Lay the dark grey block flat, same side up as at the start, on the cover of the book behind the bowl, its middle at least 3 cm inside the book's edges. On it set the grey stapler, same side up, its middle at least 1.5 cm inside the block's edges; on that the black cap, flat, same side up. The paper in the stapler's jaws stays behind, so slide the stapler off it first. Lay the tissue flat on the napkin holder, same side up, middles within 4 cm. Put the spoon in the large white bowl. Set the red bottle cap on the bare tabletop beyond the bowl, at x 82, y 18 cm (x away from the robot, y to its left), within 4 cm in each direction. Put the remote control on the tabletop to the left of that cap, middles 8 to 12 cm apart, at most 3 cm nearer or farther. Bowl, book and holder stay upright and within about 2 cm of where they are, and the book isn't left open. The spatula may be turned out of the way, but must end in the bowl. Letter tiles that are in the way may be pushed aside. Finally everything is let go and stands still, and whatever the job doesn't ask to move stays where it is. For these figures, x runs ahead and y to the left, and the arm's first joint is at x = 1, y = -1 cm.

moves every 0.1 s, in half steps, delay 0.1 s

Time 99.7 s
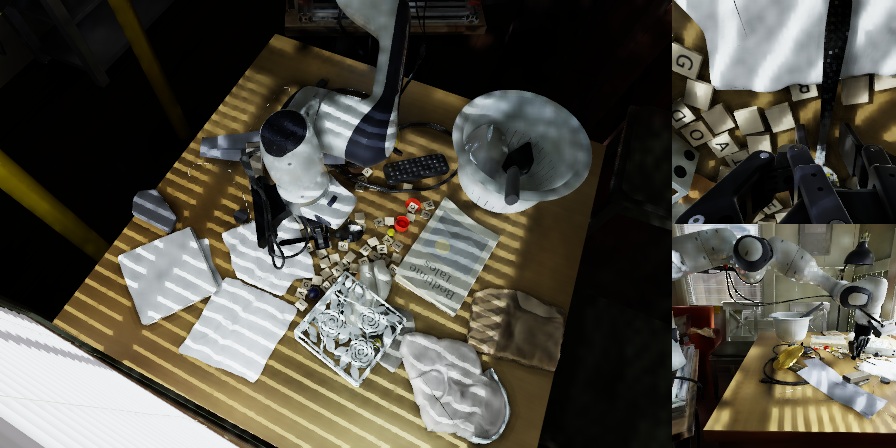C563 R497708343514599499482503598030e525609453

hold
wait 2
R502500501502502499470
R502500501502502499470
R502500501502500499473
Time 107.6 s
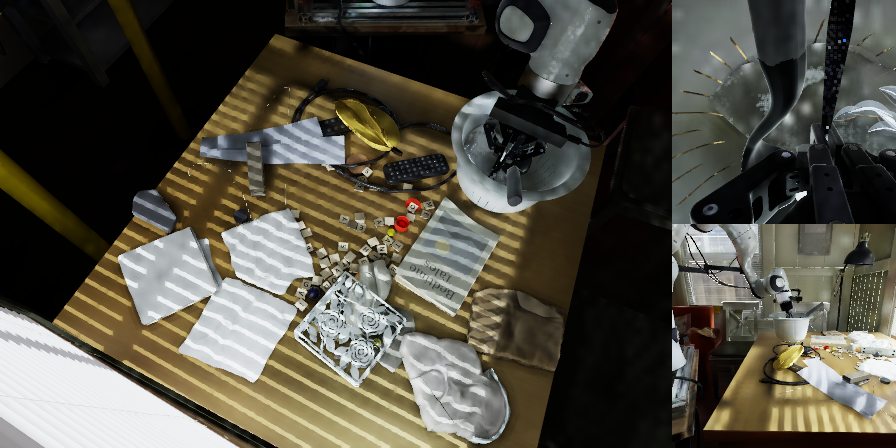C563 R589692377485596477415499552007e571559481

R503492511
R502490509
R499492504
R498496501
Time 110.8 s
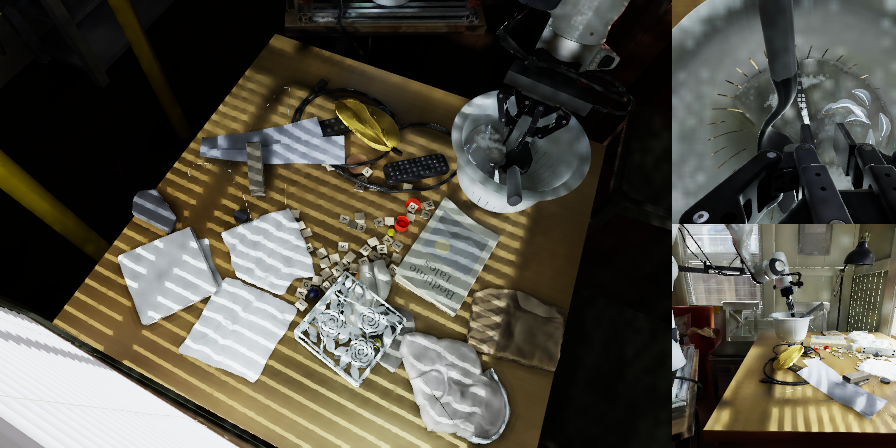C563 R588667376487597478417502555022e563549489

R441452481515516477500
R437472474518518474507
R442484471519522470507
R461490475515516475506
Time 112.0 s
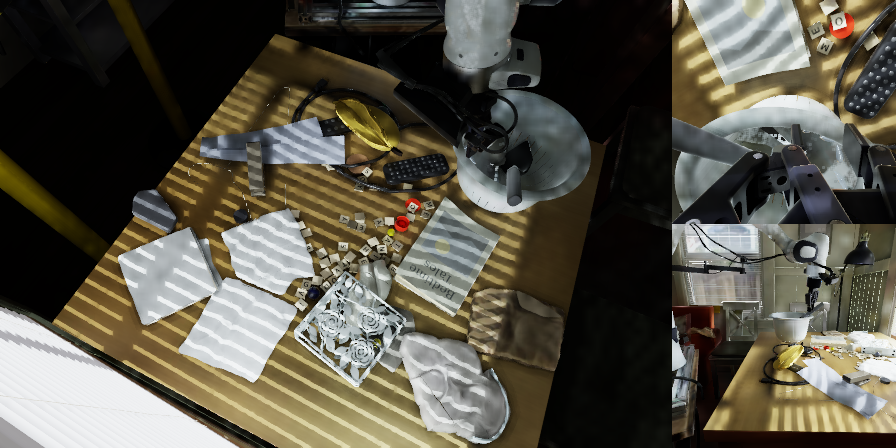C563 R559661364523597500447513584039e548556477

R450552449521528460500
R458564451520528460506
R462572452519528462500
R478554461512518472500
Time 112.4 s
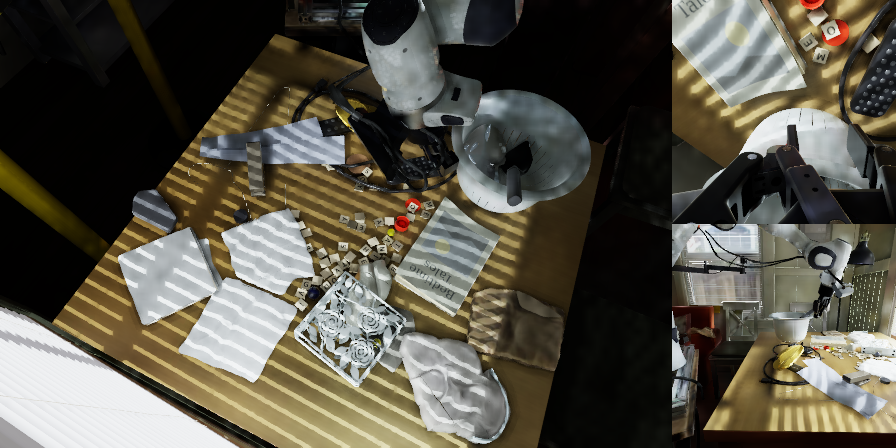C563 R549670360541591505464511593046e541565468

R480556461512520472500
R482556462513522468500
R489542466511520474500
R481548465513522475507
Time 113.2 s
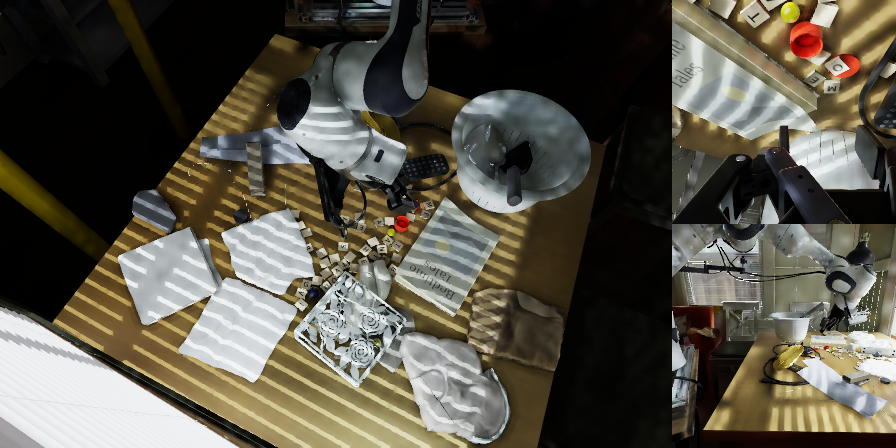C563 R540686355561579505485505599053e529585458

R495520474508512486500
R499516475508512486500
R498516479506510485500
R497516481506510487500
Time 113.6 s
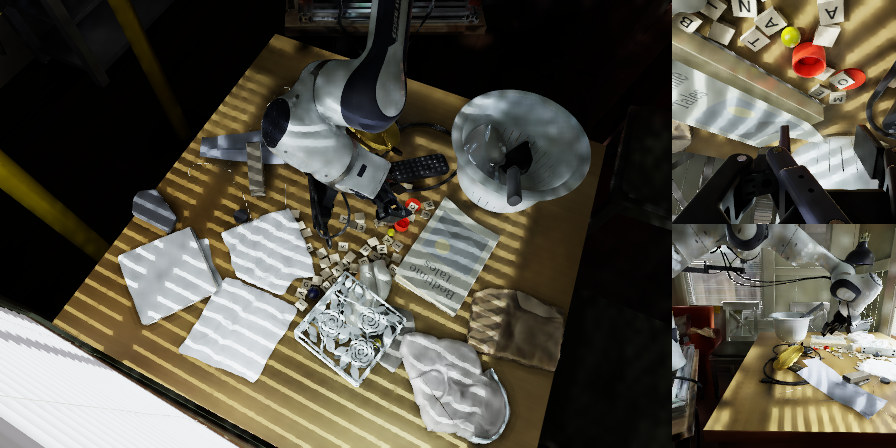C563 R539690353566575504490503599052e525592457

R497514482506510487500
R497512482505510489500
R499512483505508489500
R500508484505506491500
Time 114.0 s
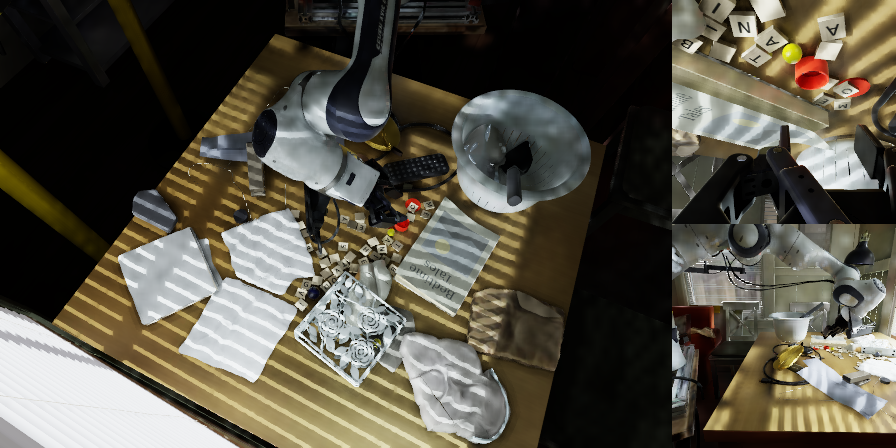C563 R537693352569573503494501600052e523597456

R504504485504504493500
R506500487502504494500
R508496488502504494500
R507494490502504494500
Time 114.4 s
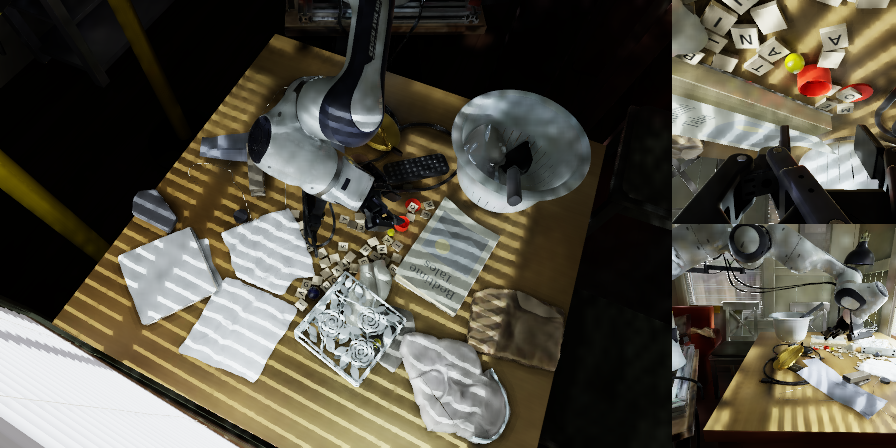C563 R537694352570572503495500600052e522600455

R507494491
R504498493
R503500497
hold
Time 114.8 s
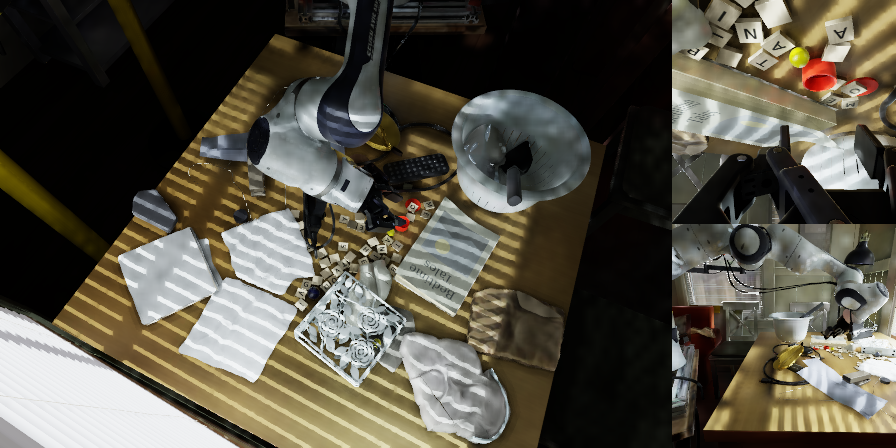C563 R537693351571570503497500600052e522601455

hold
hold
hold
hold
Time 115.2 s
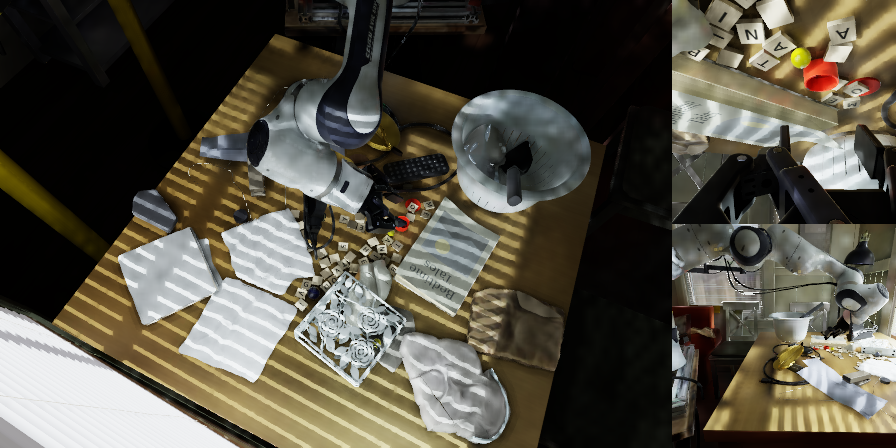C563 R538693351572570503497500600052e522602455

R510520503
R515538504
R519546505
R518550503
R515548498
R513540497495498505500
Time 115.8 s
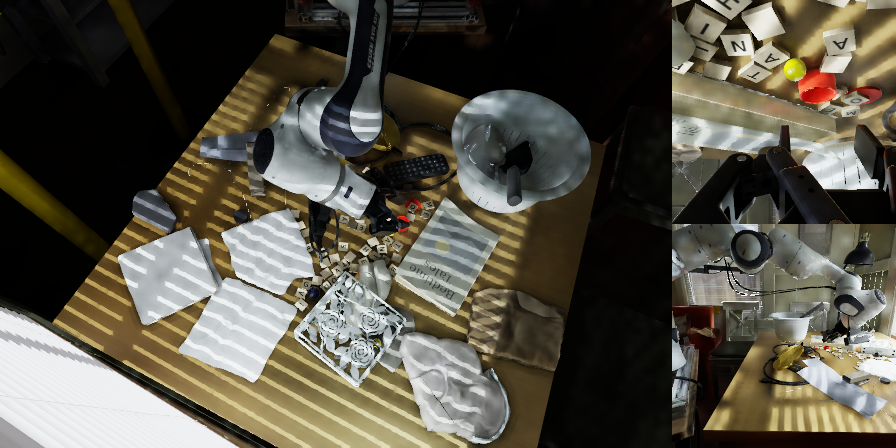C563 R540699352573568504497497600052e522604455

R512534495495498505500
R510530494495498505500
R508528494494498507500
R506526493492498506500
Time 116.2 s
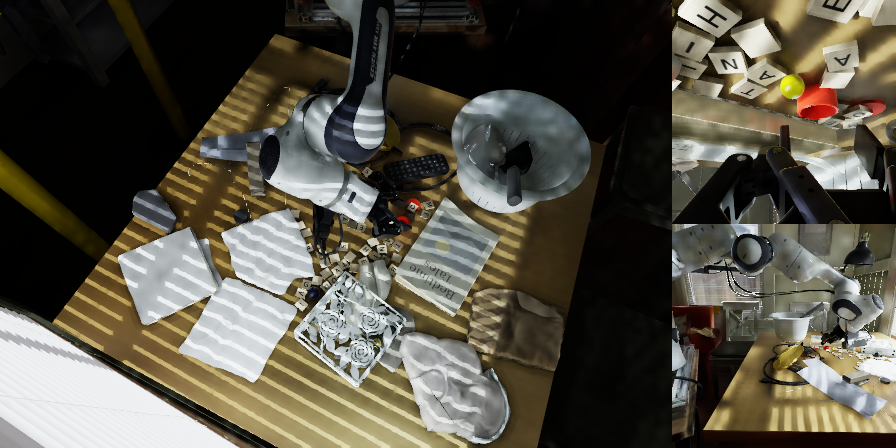C563 R542702353573568504497497600052e522606454

R504528493493498504500
R503528497493496504500
R501524496493496504500
R500518494493496504500
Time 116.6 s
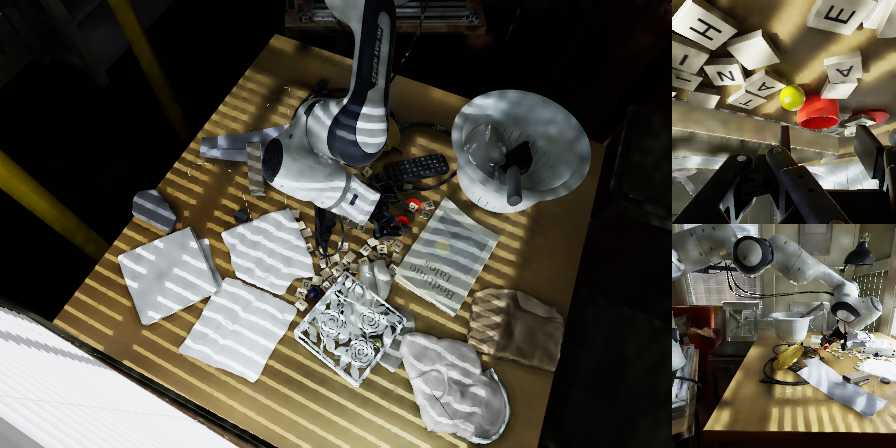C563 R542705353573568505497496600052e523607454

R500514494493498504500
R500510492493498504500
R500510494493498504500
R500510494493496504500
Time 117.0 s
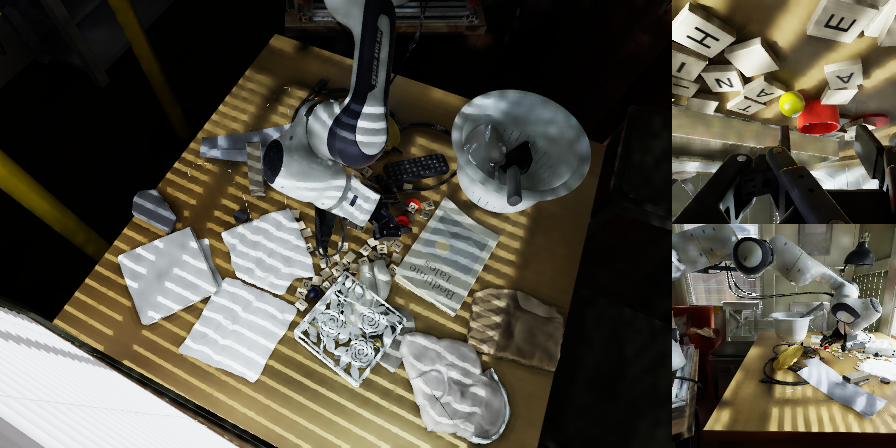C563 R542705353573569504497497600052e523607454

R501510496495496505500
R502508499
R500506500
R498504501
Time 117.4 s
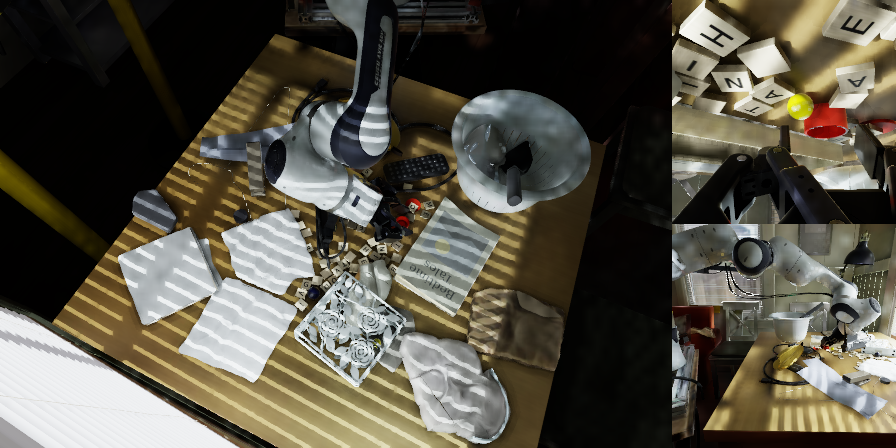C563 R543706352572570503496500600052e523608454

R495502503
R495500505
R495500503
hold
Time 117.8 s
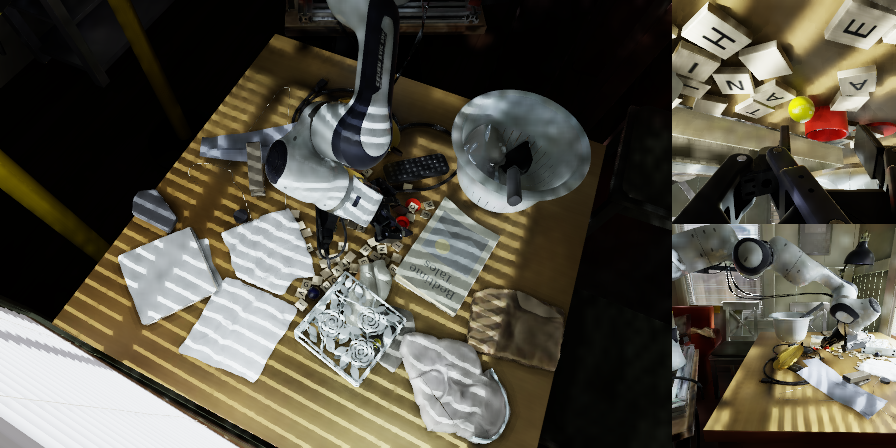C563 R542707352571570503496500600052e523608454

hold
hold
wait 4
R499498502500500500460
R501498502500500500460
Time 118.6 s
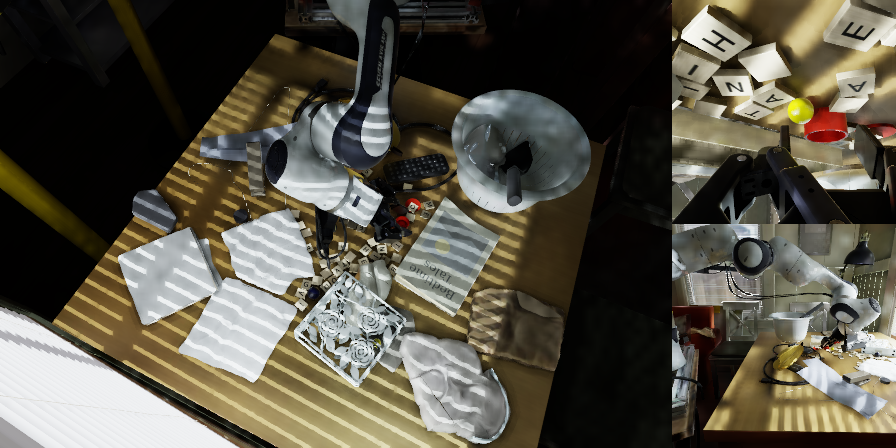C563 R542707352571570503496500600050e523608454

R501498502500500500460
R501498502500500500460
R501498502500500500469
R501498502500500500471
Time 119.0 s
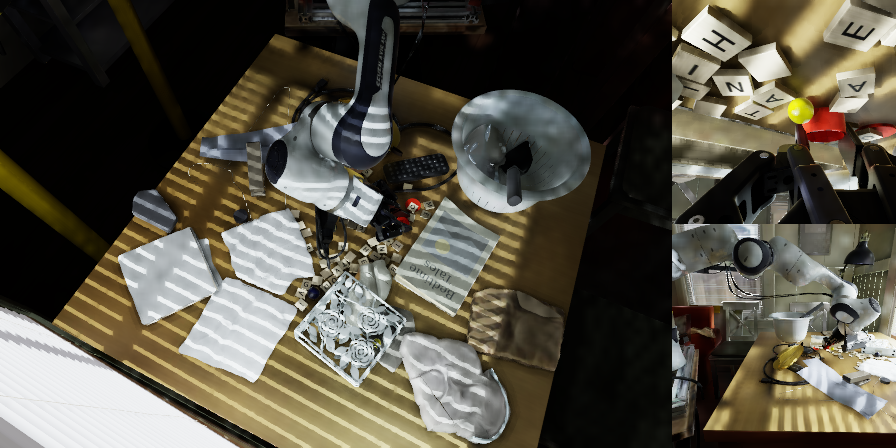C563 R542707352571570503496500600030e523608454

R501498502500500500471
R501498502500500500471
hold
hold
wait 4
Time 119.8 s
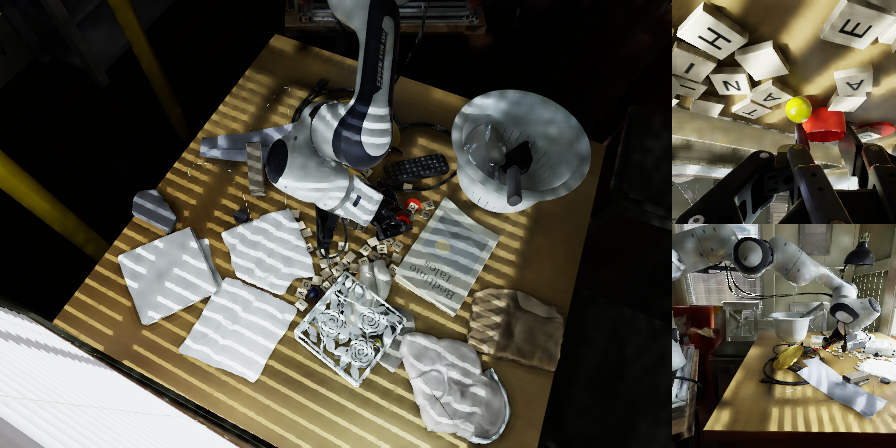C563 R542706352571570504496499600030e524607454

hold
hold
hold
hold
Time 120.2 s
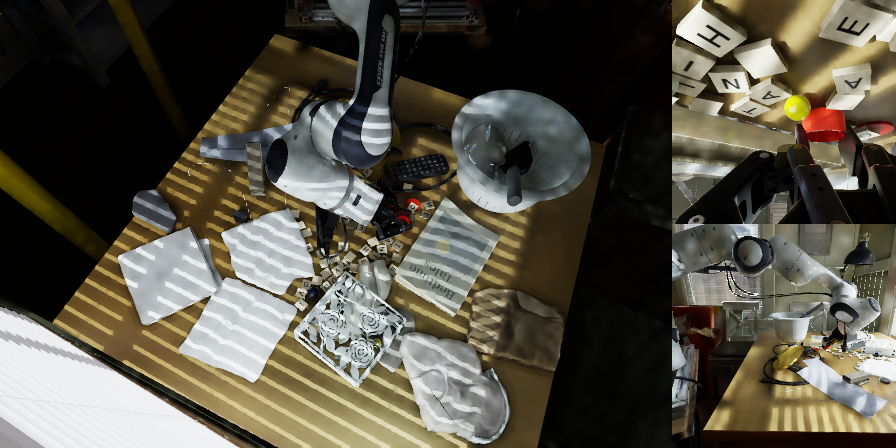C563 R542706352571570503496500600030e524606454

R505464497
R509426496500502500490
R537398486502508499490
R565382477505514497490
R585398472507518496490
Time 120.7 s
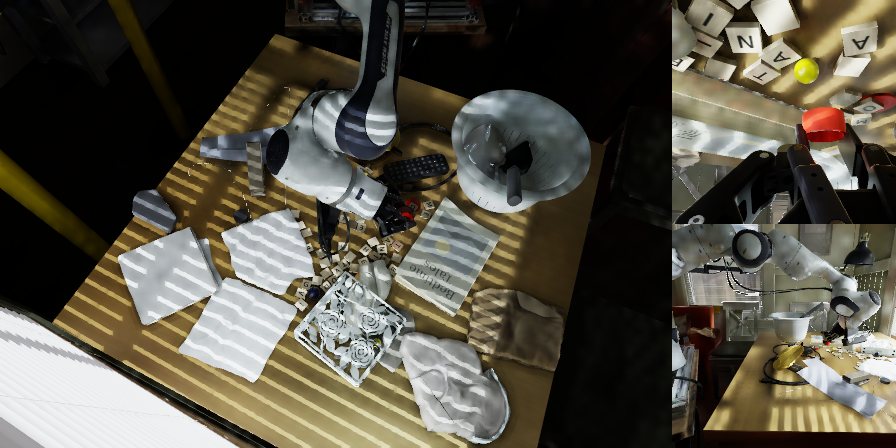C563 R545695350571570502497501600030e526600455

R591422471507520496490
R589442471510522494490
R559468481508518494490
R557482474508520492490
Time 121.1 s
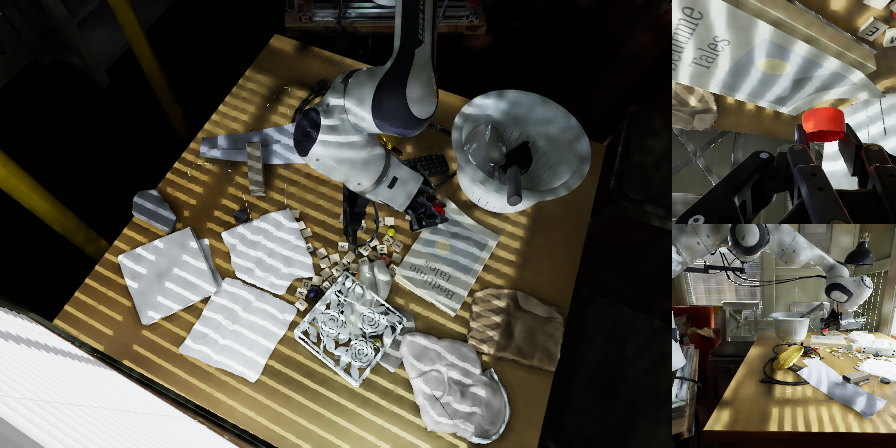C563 R559685345571570498503500600030e531592455

R560488465509522490490
R571490453510524488490
R576506442509526484490
R577524434507526481490
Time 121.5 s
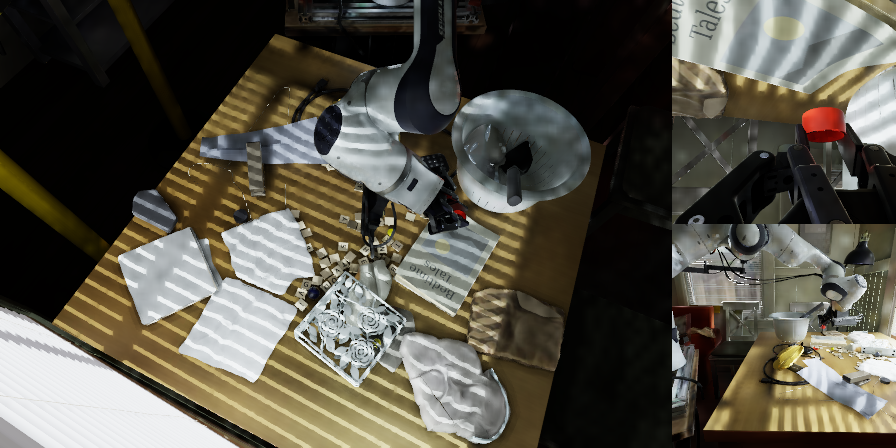C563 R568682341574567493511497599030e534592455

R572540427507526481490
R546538438506520485490
R545544436506518485490
R549546431504520485490
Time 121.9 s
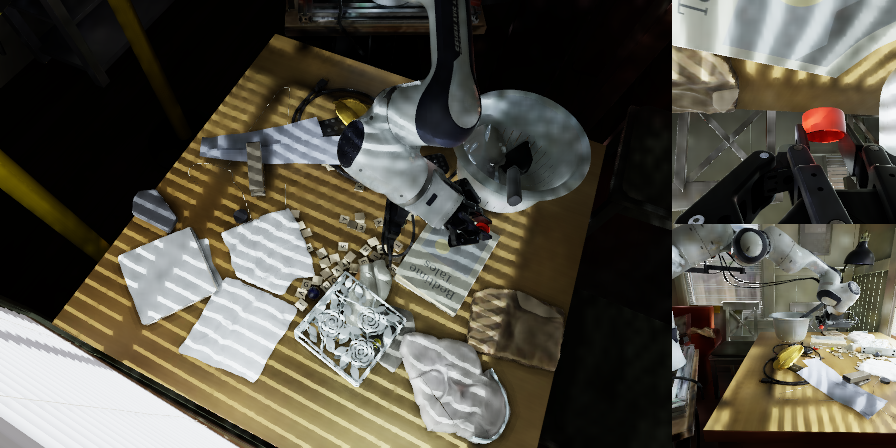C563 R578687336577563489519494598030e537599453

R556550424505522483490
R571556441505518491490
R576556459504512499490
R562542472504510501490
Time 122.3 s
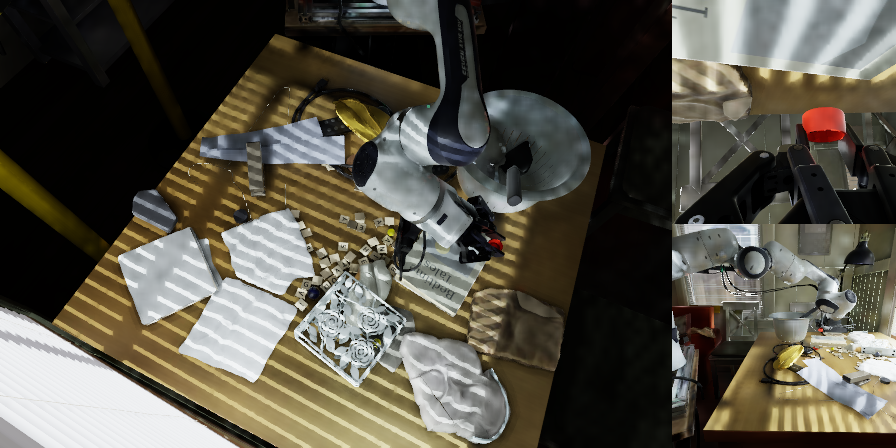C563 R587695330578561486525491596030e540609452

R556530485504506507490
R544522492504504509490
R534520497505502512490
R525522501505502512490
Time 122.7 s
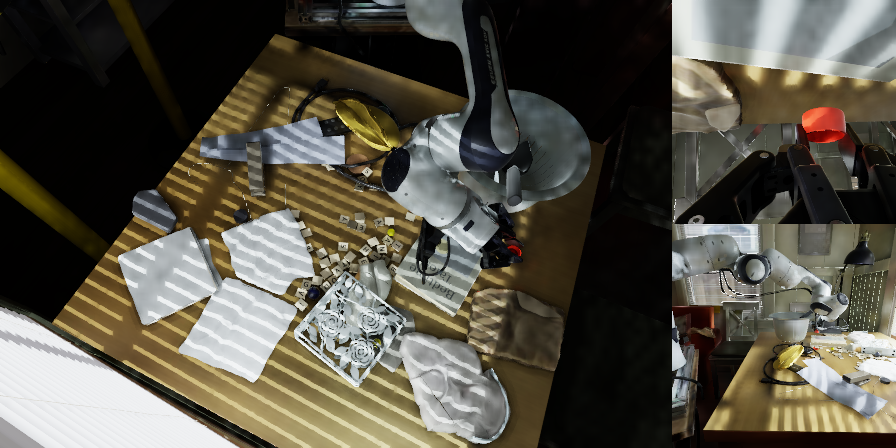C563 R596698330575564485525492597030e545613452

R515526500506502510490
R507528498506504508490
R502530499507504506490
R497528495505504505490
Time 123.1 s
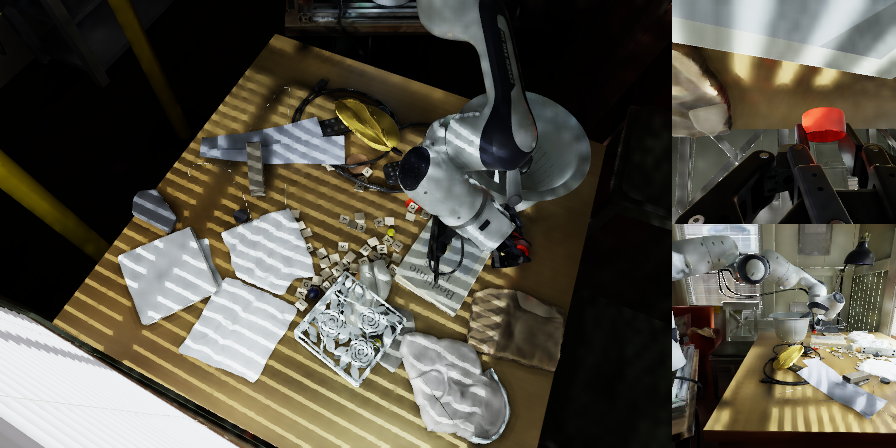C563 R599700331573567486524493597030e548613452

R498528493505504504490
R498530491505504504490
R499530489503504503490
R501530488504504501490
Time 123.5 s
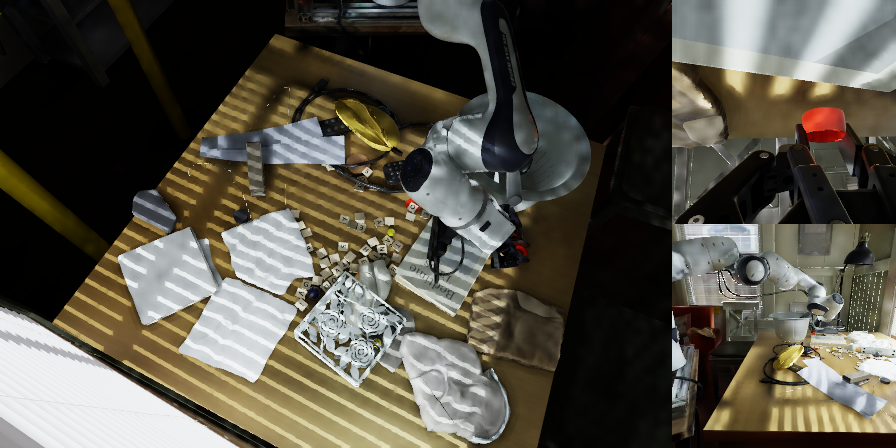C563 R599703332572568487524493597030e548615452

R499526487504506501490
R500520485504506501490
R497514487
R497510487
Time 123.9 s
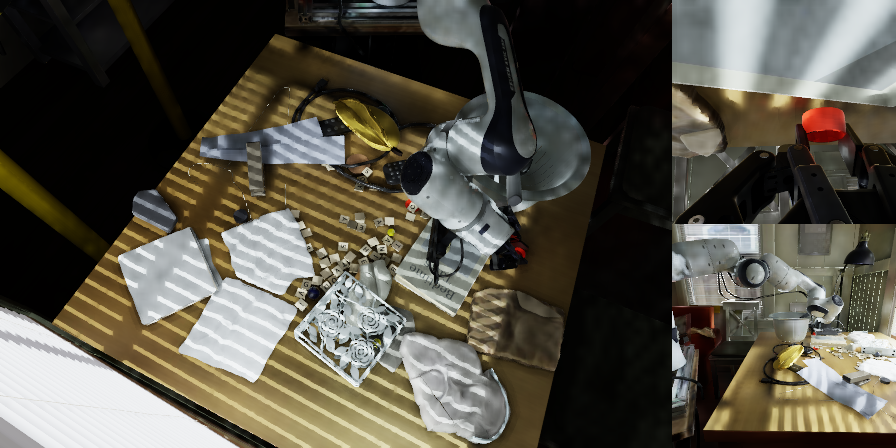C563 R600705332572568487524492597030e548617452

R497510487
R497510487
R499508487
R500496484
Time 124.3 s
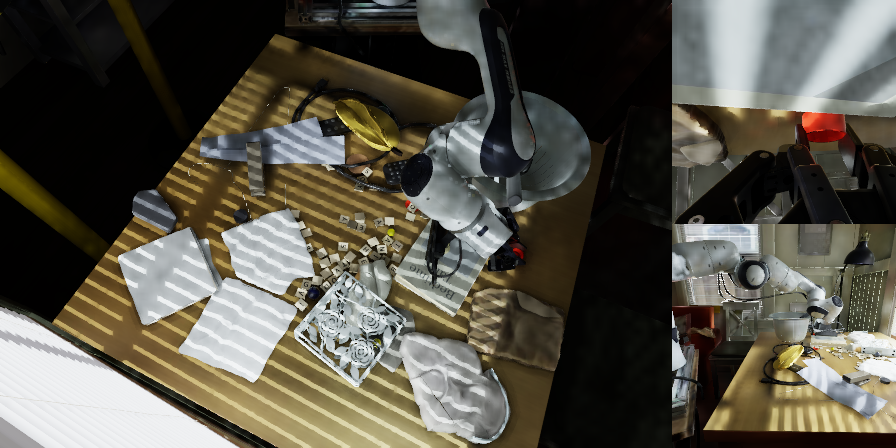C563 R599707332572568487526490596030e548618452

R500492485
R499492489
R498492491
R498492493
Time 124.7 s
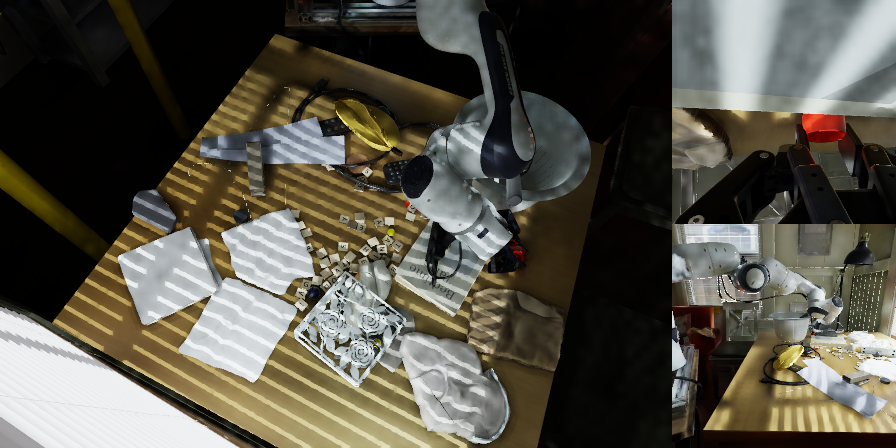C563 R600707331572568487527490596030e548621452

R498492493
R497492495
R499492496
R499492498
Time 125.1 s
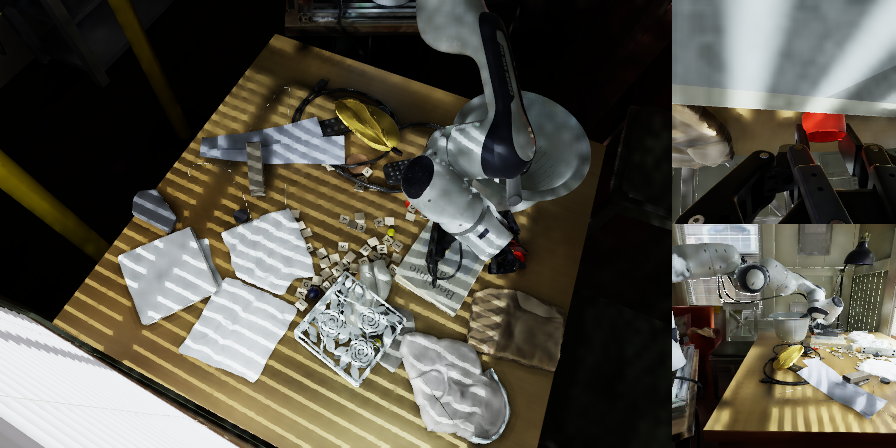C563 R599707330571569486527491596030e549621452

R501492498
R500492500
R502492501
R502494501
R502494501
R502494501
R500496500
hold
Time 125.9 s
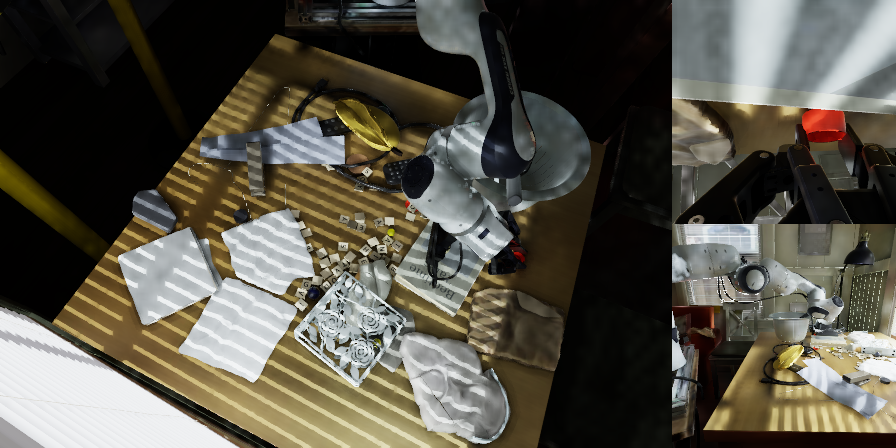C563 R599706330571569486527491596030e548622452

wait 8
R500496500500500500519
R500496500500500500519
R500498500500500500519
R499498502500500500512
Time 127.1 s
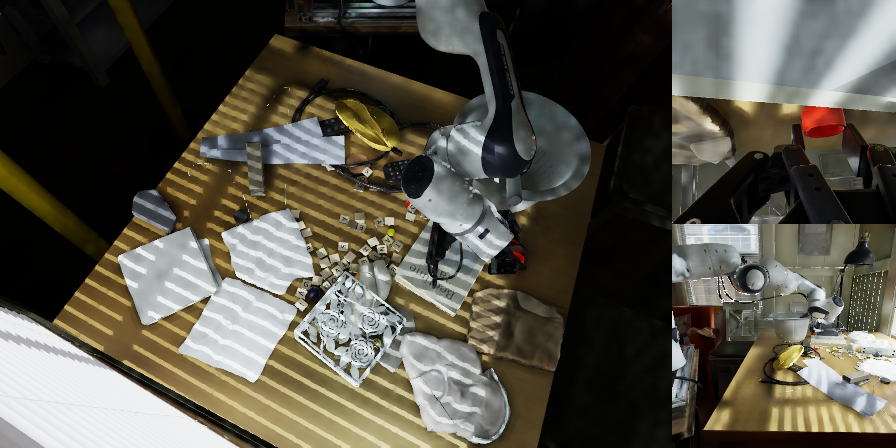C563 R599706330571569486527491596044e548622452

hold
hold
hold
hold
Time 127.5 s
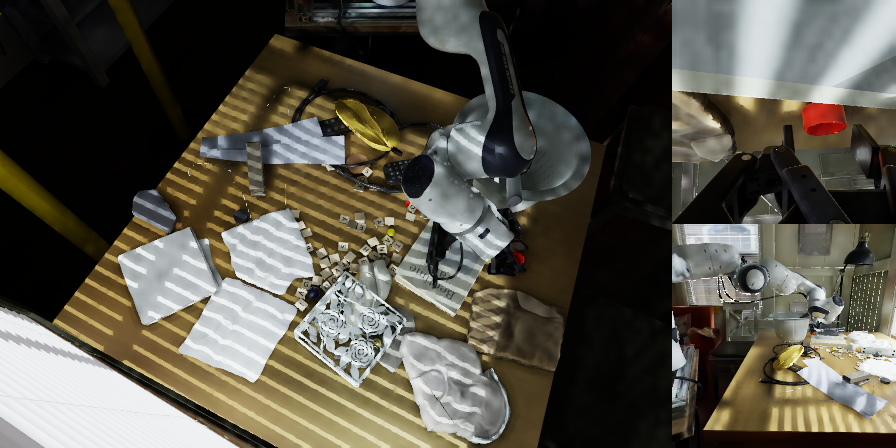C563 R599706330571569486527491596048e548621452

hold
hold
hold
hold
hold
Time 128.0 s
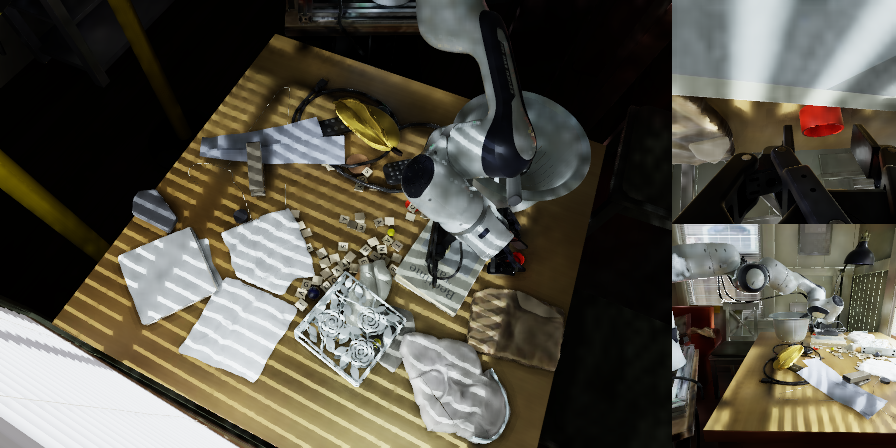C563 R599706330571569487527491596048e548621452

hold
hold
hold
hold
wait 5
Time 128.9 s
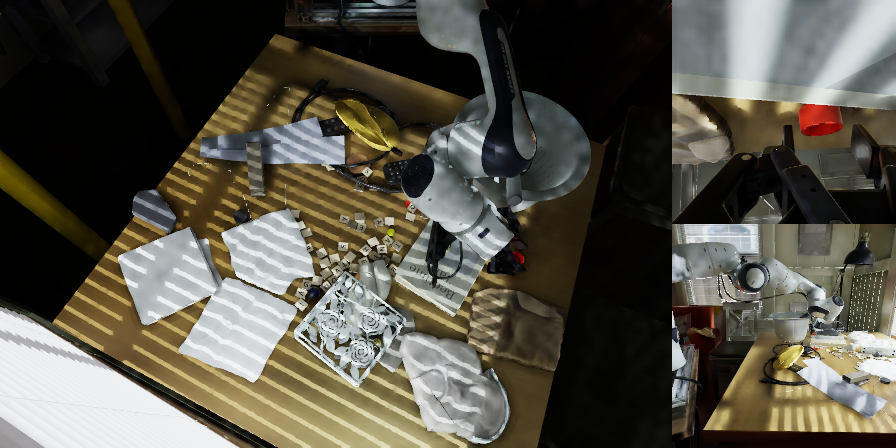C563 R599706330571569487527491596048e548620452

hold
hold
R492480498499500498500
R484458498
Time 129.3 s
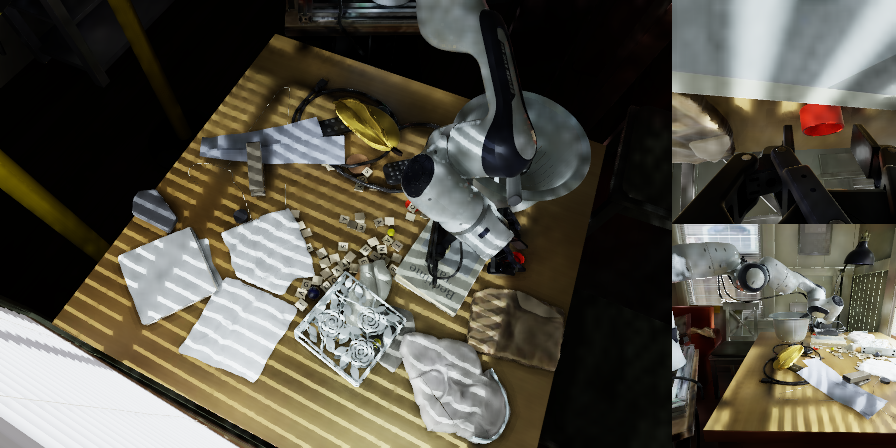C563 R599705330571569486527492596048e548619452

R460448489497502487500
R439444481498506479500
R444458484500504479500
R433458496500500479500
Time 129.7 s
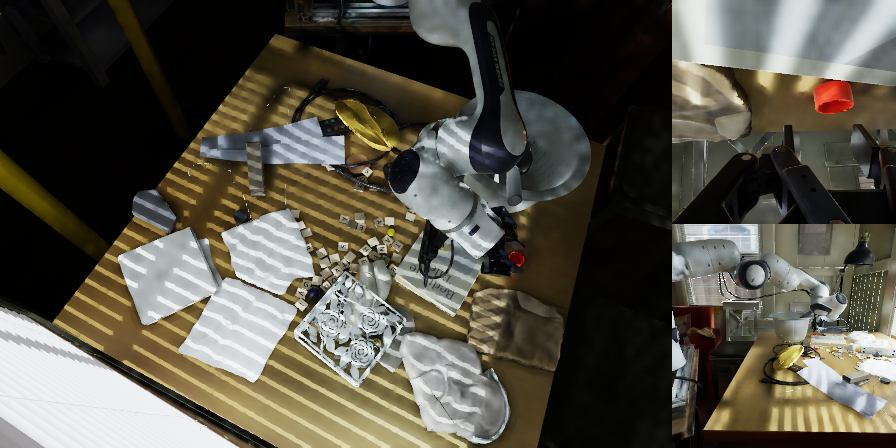C563 R592699327575564483529492595048e544617452

R429452501499496483500
R424432528498488493500
R416414555496480505500
R421416573498476514500
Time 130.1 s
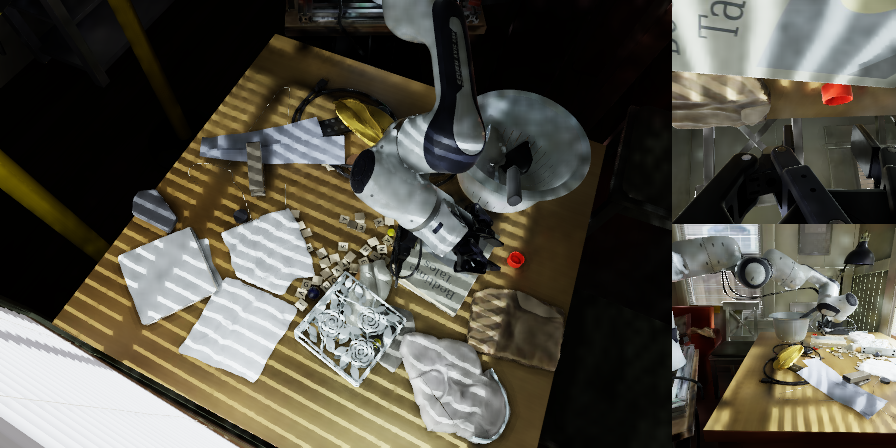C563 R580692327578560483526494596048e537612452

R424426585501476519500
R427440590504476524500
R445464576505482518500
R440478574505482520505
